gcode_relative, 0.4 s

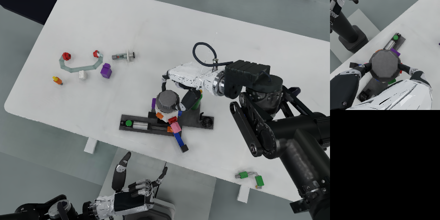R 418 48 204, -45 34 -82, 62 78 -1, 43, tips 0 97 197, -1 169 206, -11 117 143, -31 122 144, -48 129 144. L 246 41 166, 98 -6 19, 1 -95 -32, 92, tips 25 75 196, 26 190 207, 31 119 145, 50 121 142, 66 128 140. Camera 241 -21 760, 25 12 -96, 36 -93 -2

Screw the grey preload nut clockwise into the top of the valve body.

T1 G91 G1 X1.3 Y0.7 Z1.4 A-0.1 B0.1 C0.0 S0.0
T2 G91 G1 X0.0 Y0.0 Z0.0 A0.0 B0.0 C0.0 S95.0
